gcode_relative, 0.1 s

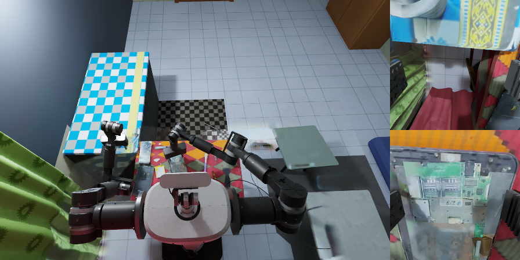R 443 85 31, 0 1 -100, 31 -95 -1, 80. L 486 446 116, 2 2 -100, 5 -100 -2, 80. Camera -159 -18 1426, 50 -2 -86, -4 -100 0

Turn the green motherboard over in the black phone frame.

T1 G91 G1 X0.5 Y0.2 Z-0.8
